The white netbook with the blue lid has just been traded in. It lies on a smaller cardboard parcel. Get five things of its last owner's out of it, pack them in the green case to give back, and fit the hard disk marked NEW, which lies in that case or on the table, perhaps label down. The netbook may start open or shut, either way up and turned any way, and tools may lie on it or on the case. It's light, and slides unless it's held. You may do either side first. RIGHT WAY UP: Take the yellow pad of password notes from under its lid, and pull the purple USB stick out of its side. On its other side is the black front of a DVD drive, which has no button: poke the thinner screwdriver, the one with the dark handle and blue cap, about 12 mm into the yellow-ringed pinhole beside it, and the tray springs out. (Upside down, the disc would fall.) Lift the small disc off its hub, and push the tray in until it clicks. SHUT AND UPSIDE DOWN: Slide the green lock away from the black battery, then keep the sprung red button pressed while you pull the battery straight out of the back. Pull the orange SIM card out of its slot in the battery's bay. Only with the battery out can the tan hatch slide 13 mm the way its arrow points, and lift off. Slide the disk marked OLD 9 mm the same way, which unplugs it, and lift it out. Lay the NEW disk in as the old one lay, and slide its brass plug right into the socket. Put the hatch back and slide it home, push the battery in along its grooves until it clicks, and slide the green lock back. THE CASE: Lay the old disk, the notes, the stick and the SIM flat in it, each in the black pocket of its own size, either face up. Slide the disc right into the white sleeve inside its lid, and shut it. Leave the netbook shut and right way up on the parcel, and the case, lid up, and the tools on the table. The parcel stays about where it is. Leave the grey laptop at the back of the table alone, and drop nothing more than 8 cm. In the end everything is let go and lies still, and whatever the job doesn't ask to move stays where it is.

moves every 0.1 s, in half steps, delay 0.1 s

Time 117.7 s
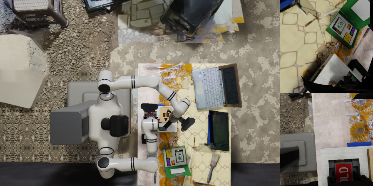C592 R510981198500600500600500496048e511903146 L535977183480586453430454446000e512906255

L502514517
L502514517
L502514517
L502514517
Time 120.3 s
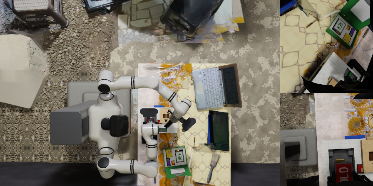C592 R510972189501600498600499498047e511898140 L536973184480587455430455445000e511903254

R494496447506498501490
R495500439
R497500440
R497498440
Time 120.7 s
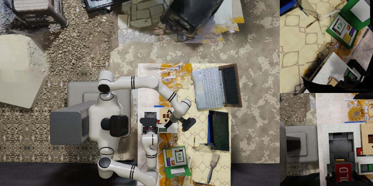C592 R509971176500600498600500498047e510899127 L536973184480587455430455445000e511903254

R495498439
R497504440504498499490e476516433
R497508440e472520432
R497512442
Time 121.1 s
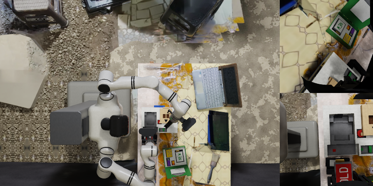C592 R508972162500600499600500500047e505901113 L536973184480587455430455445000e511903254

R498522444
R502532447
R501534451
R502540457
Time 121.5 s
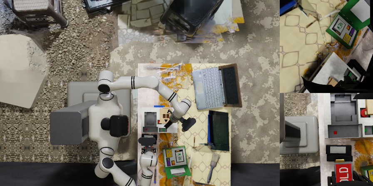C592 R508976150500600498600500500047e499904101 L536973184480587455430455445000e511903254

R503546460
R503548462
R502556472
R504564484
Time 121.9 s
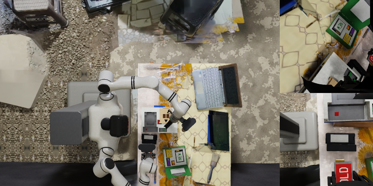C592 R507985139500600498600500500047e490910092 L536973184480587455430455445000e511903254

R504546499
R504536509
R507540514
R505532513
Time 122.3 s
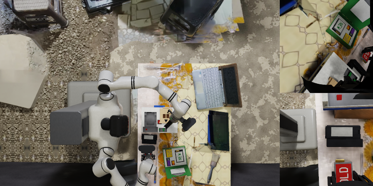C592 R507996134500600498600500499047e485916089 L536973184480587455430455445000e511903254

R507518516
R509506514504498499514
R507502514504498499510
R507498514505498497507
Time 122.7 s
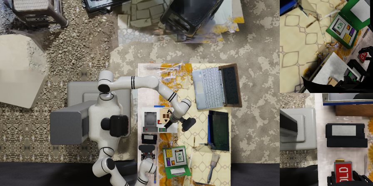C592 R507999134499600498600501499053e485919089 L536973184480587455430455445000e511903254

R507498516
R507498514
R509498514
R509474514
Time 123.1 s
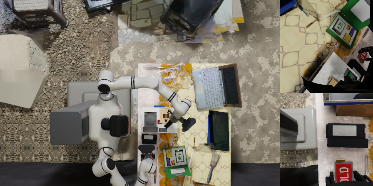C592 R507999134499600498600501500057e485918089 L536973184480587455430455445000e511903254

R509450514
R534446512503496497500
R558452507502494498500e525480516
R564460508503494497500e525488518
